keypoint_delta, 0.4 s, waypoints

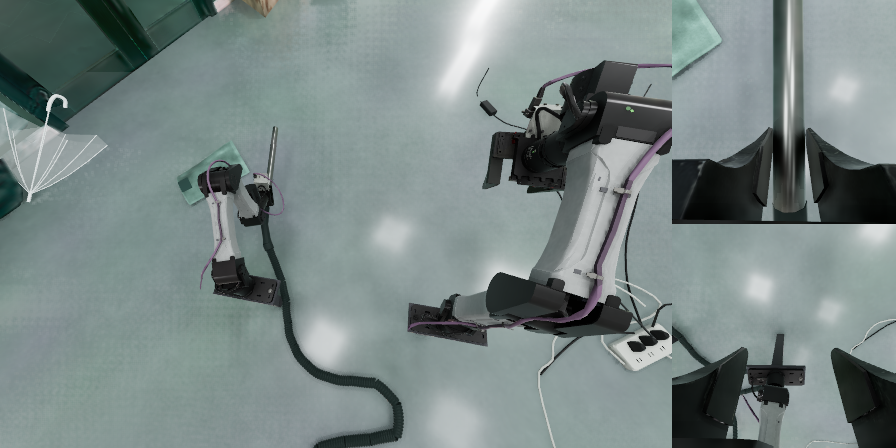R 335 474 311, 7 90 44, 98 2 -18, 87. L -421 941 633, -5 45 89, 99 16 -3, 34. Camera 1105, -9 89 44, 100 10 0

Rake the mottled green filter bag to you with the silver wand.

R500500500 L451499507444496499512506494
